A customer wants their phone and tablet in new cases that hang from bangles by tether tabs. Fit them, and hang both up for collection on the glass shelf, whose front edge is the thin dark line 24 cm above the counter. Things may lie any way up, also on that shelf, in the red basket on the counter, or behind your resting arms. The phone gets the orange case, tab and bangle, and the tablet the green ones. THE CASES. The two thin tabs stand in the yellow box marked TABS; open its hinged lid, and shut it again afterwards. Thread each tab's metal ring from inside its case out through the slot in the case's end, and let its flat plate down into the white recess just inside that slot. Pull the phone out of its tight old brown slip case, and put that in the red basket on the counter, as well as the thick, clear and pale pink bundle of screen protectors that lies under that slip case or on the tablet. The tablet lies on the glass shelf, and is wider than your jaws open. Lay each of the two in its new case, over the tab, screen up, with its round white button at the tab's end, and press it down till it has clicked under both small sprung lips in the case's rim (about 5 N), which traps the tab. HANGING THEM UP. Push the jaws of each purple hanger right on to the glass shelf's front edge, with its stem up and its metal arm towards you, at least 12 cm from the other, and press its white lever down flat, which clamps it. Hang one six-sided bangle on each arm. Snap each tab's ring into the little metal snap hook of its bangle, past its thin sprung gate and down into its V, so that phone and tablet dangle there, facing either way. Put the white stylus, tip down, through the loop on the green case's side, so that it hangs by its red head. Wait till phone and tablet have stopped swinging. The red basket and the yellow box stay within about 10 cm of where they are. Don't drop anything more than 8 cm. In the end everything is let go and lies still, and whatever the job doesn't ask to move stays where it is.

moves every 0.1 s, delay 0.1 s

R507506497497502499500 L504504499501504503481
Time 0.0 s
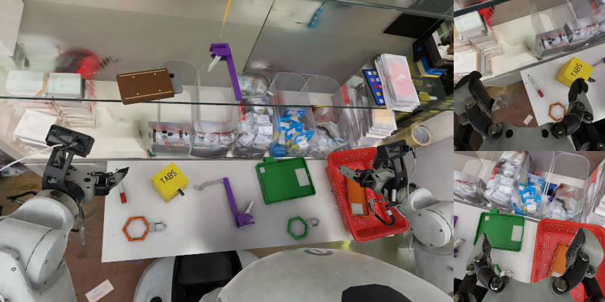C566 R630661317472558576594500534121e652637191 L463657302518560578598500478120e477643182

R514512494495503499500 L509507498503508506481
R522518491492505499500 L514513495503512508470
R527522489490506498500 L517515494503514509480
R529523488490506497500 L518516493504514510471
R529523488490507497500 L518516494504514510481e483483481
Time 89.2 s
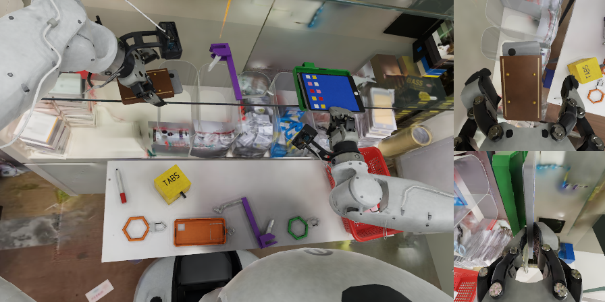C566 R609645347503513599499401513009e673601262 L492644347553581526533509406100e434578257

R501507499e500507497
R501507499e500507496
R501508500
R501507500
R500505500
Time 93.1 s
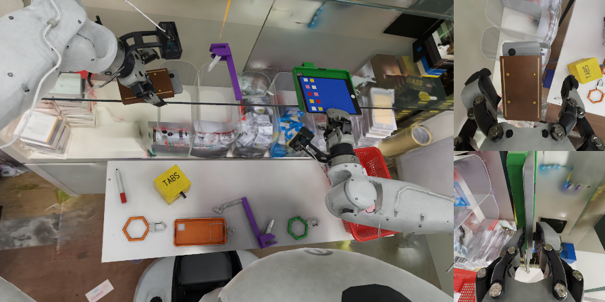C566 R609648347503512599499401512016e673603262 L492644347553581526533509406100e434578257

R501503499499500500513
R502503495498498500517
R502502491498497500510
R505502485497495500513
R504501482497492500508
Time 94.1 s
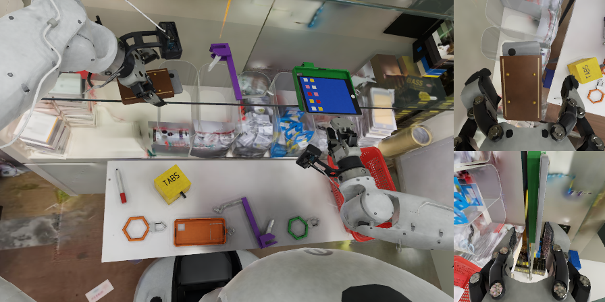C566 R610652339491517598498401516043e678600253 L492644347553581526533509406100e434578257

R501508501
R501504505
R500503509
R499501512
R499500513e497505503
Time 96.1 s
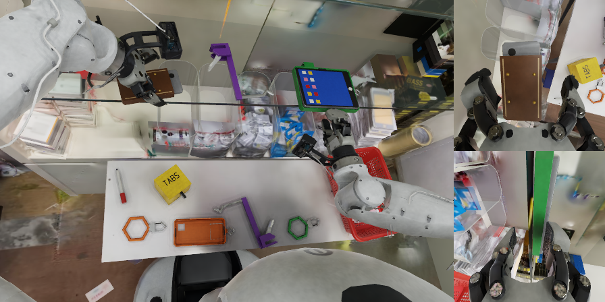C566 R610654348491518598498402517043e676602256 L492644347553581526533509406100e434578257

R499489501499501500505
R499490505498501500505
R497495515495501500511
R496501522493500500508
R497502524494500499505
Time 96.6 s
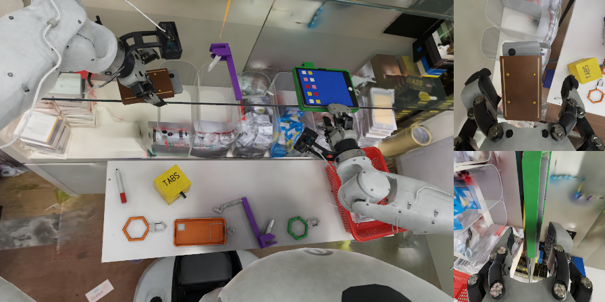C566 R609652352492525596498403525055e676601257 L492644347553581526533509406100e434578257

R499505521495500499500
R498503512
R500504505
R500508502499500500500
R500512501
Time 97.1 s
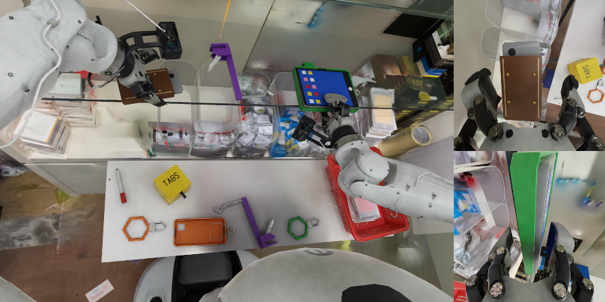C566 R608654358492529595497404529055e674601261 L492644347553581526533509406100e434578257

R500513499
R500510498
R500510498
R500511498
R500510498
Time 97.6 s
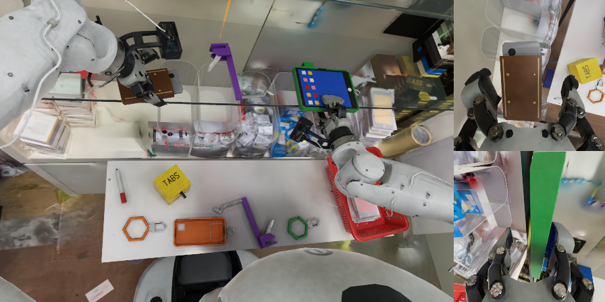C566 R608657359492529595498404529056e673602262 L492644347553581526533509406100e434578257

R501509498
R501510497
R501509497
R501508497
R501507496
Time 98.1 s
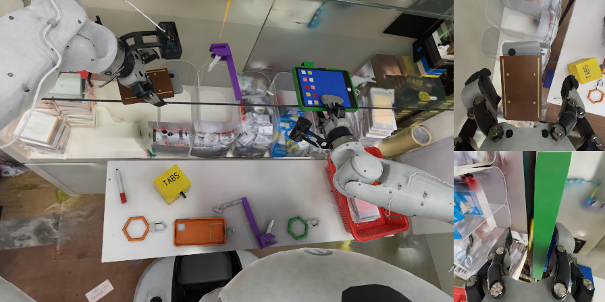C566 R608657359491528596498404528057e673603262 L492644347553581526533509406100e434578257

R501505496e501504497
R501505497
R501506497
R501506497
R501506497
R501506497
R501506497
R501505497
R501505497
R510506498
R519506498
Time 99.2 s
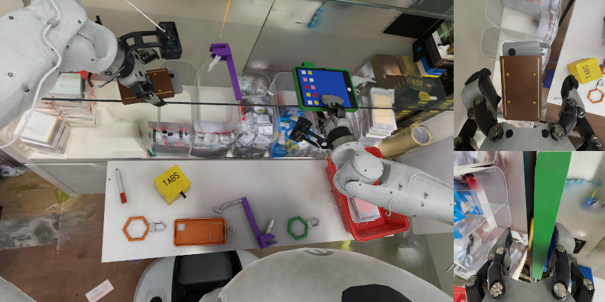C566 R609657359490529595498404529057e674603260 L492644347553581526533509406100e434578257

R527506499
R528506500
R528506500
R529506500
R528506500
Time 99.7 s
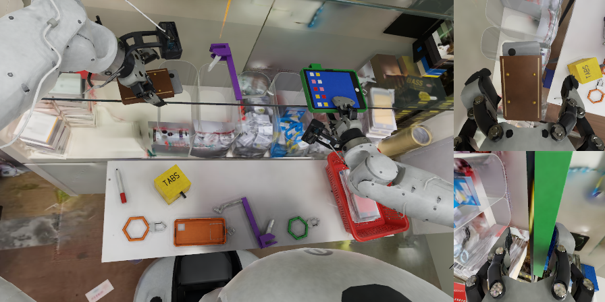C566 R619657359490529595498404529057e677600255 L492644347553581526533509406100e434578257

R524506500
R520506500
R514506499
R513506499
R512506499
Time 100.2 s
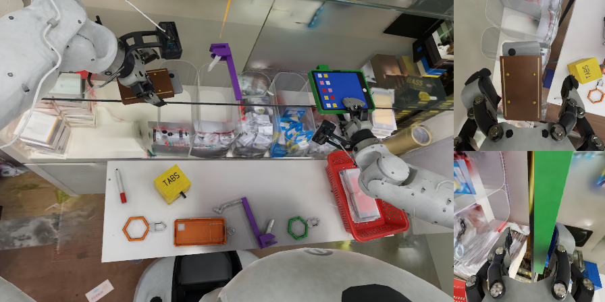C566 R626657359490529595498404529057e679598251 L492644347553581526533509406100e434578257

R513506499
R512506499
R512506499
R512506499
R512506499
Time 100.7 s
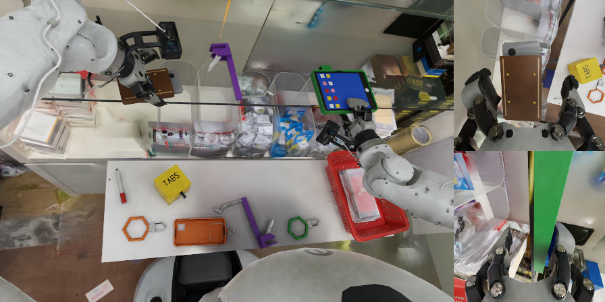C566 R629657359490529595498404529057e680598249 L492644347553581526533509406100e434578257

R509506498
R507506498
R505506498
R505506498
R505506498
R505506498
R505506498
R505506498
R505505496 L499505503
R506504493 L498509507
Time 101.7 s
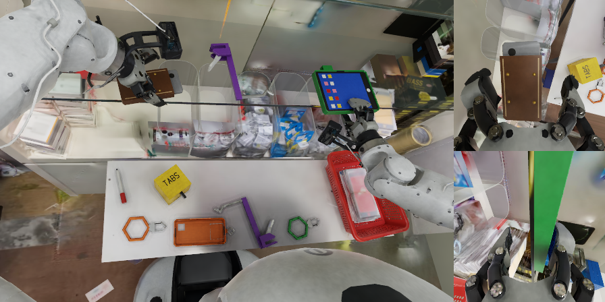C566 R630657359491529595498404529057e681597248 L491645347553581526533509406100e435578257

R505500492 L498514508499499500492
R503496492 L498516508499499500492
R501490493 L499514505500500500494
R501485494 L499512502
R502485486 L499507501
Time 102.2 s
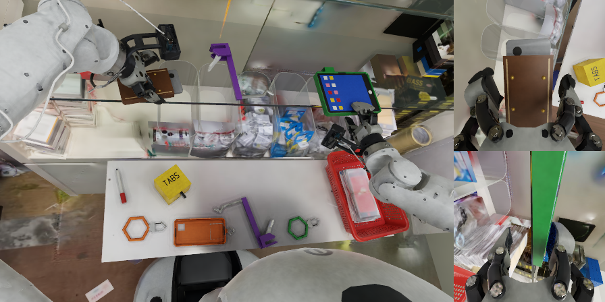C566 R632655355491531595497405531057e682595244 L491651351553581527533509406092e437580260

R503488477 L500503500
R503494472 L500501500499500500487
R503499473 L500501500499500500487
R503501477 L500501500500500500491
R502501482 Le501494501
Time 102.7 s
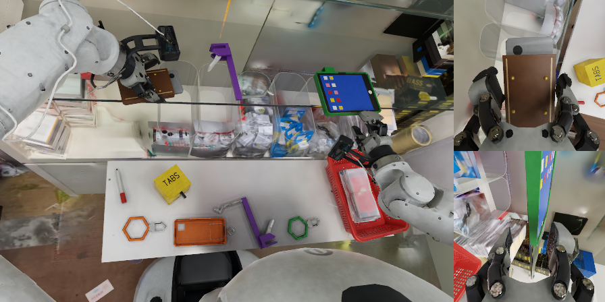C566 R633652344492530595497405530057e684592236 L491652351553581526533508406083e437580261

R501501489 Le501493501
R501501491 L499501499500500501486
R501500490 L500501499500500501486
R501501490 L500501499500500500486
R501501492
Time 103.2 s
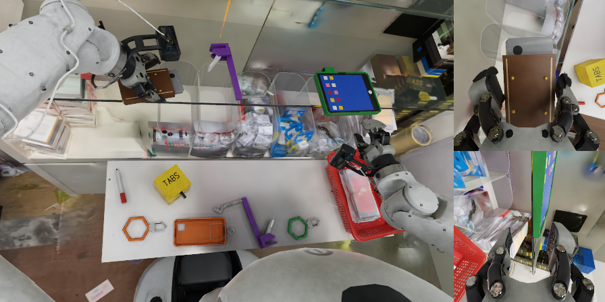C566 R633652339492530595497405530057e685590232 L491652351553581527534509406083e437579261

R501500493
R500500493
R500500493
R500501494 Le502494502
R501501496 Le502494502
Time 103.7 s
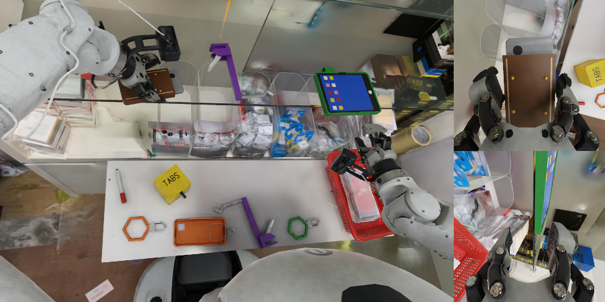C566 R633652336492530595497405530057e685589229 L491651351554580527534509406083e437579261

hold
hold
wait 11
R490500495496497505504 L502495497
R481499490492493511500 L505489494500501499490
R479495490492491513506 L514483486502502494490
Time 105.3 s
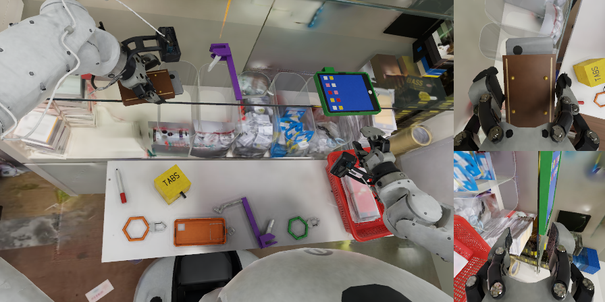C566 R629653333484536592503407537059e685588227 L492651349553581525533508406083e437577260

R482494492493492512500 L522479482504501490490
R488495495495495508500 L520483485503501491490
R489495496496496507500 L522484485503502491490
R487496494495495508500 L525484482505502489490
R486496494495494509500 L529485478505503488490
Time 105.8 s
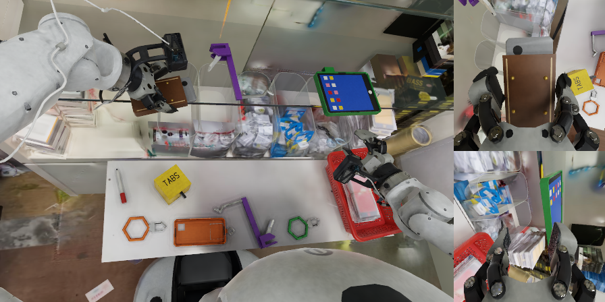C566 R621653328468541585515413548063e686586223 L502644340566570528532508405083e432577253

R491496497497496506500 L519490484503502492490
R492497497497497505507 L520489485503502491490
R489497495495495508507 L524487482503502488490
R486496494494494509505 L528486478503502487490
R486496494494494510500 L527486478502502485490
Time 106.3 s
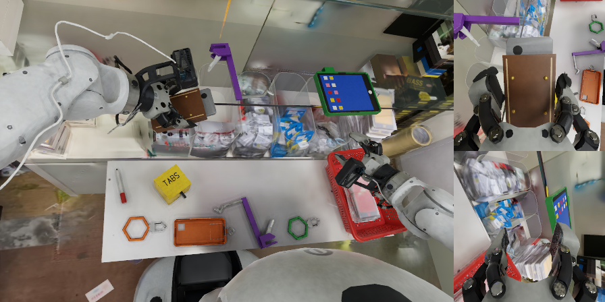C566 R615652325454543578522421557069e686586221 L513640329578556528530505405083e428579247

R482496492493492512500 L528486478501502483490
R489497496495495508500 L517492486501501489490
R488496496495495508507 L516492487500501488490
R481496491492492512507 L520488486499501482490
R479496490491491514507 L524489481497502480490
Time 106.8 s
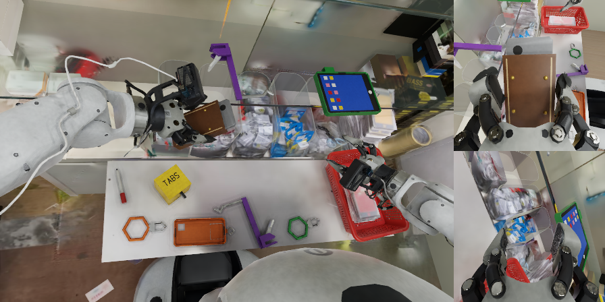C566 R606651320436541565529435570076e686586223 L524635320591533525527497404083e427584244

R480497491491492513500 L524491481497502481490
R479497490491492513505 L525491482498503480490e503521502
R478497489491491514500 L524491482499503480490e504523503
R479499489491491514506 L521491484500501480490
R479500489491491514505 L518493485501501480490
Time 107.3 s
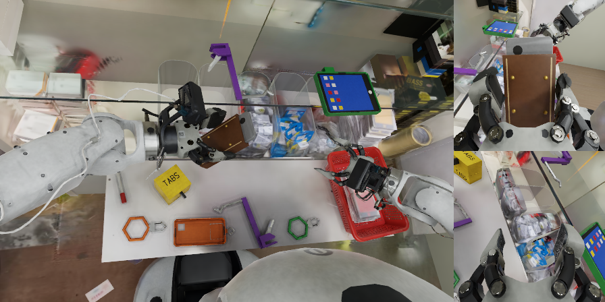C566 R594650314418531548531454583083e685589229 L535631310598501520520484403083e429593245

R479500488490491513506 L517494486502501480490
R479500488490491513500 L515495488503500480490
R479500488490491514505 L515494487503500480490
R479501487490491514500 L515495487503500481490
R479501487490491513506 L514495488503501481490
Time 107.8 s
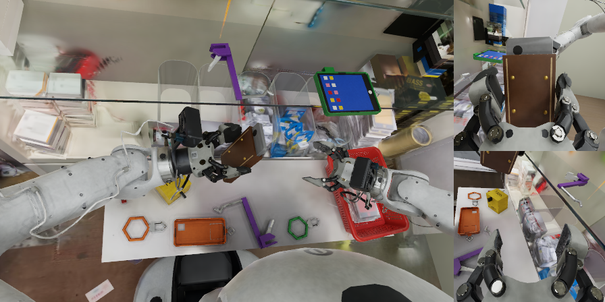C566 R583649308405514529526477594091e683594239 L543629302592466519513482402083e435605249

R478500488490491513500 L514495488503501480490e521536505
R478500488490491514506e489522519 L512496491502500483490e520533502
R479500487490491514500e488524518 L509496493501499486490
R479500488489491514506 L504496497502499492490
R478499489490491514500 L501497500501500497490
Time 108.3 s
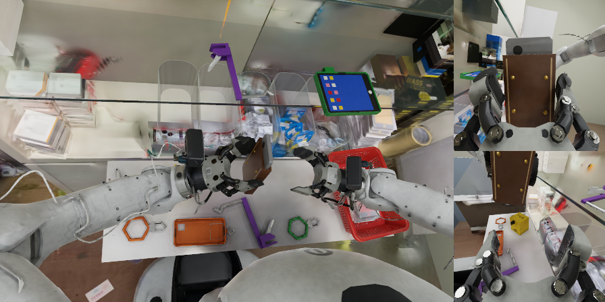C566 R571648301401492512512499599099e678603250 L549628297581443516507482402083e442617251

R480499490491492513505 L498497503
R483501490492493510500 L499496502
R487501493494495508500 L499496502
R493500496496497505500 L499496502
R494501497497497504500 L499496502
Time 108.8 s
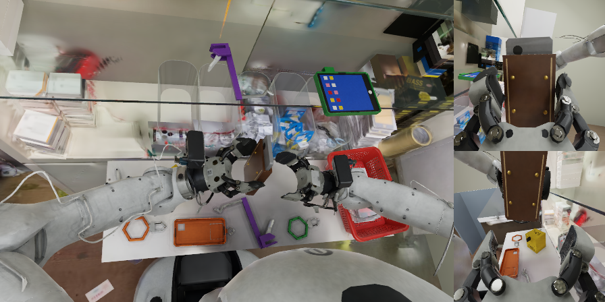C566 R564648297403476503501511599103e672611258 L549628297581443516507482402083e443618251

R493500497497497504500 L499496502
R493500496497497504500 L499496502e500504495
R495500497497498504500 L499497501e500504495
R495500498497498503500
R495500497497498503500
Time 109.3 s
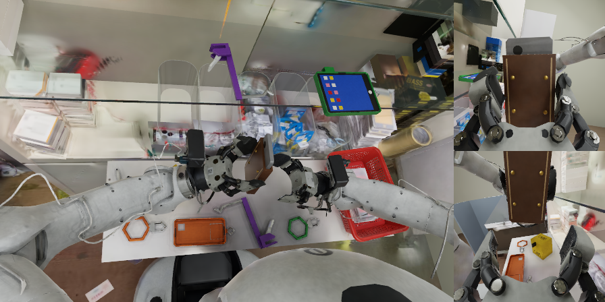C566 R561647296405470500495515599103e669614260 L549627297580443516507482402083e443619250

R495499498497498504500
R496500498498498503500
R498501500
hold
hold
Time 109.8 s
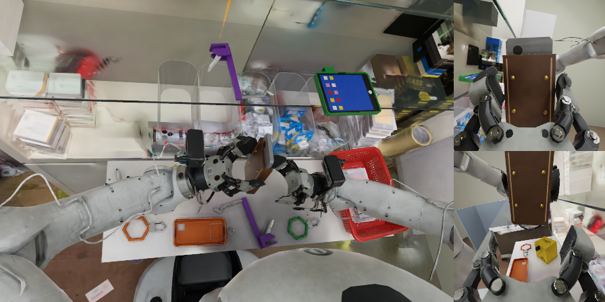C566 R559647295406466499493517598103e667616262 L549627297580443516507482402083e443619250

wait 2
R494498499
R487496498500501500500
R482493498500502501500
R482492498
R485493498
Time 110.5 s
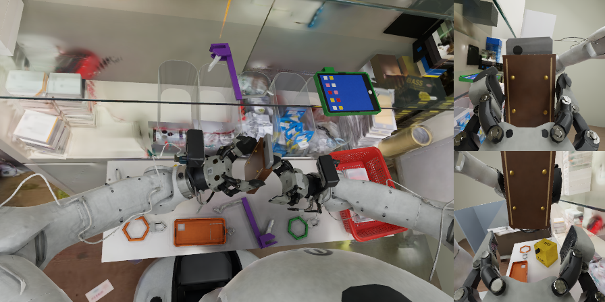C566 R553646295406466501494518598103e666617262 L549627297580443516507482402083e443619250

R488494499500501500495
R490494500500501500495
R491494500
R492495501
R494495501
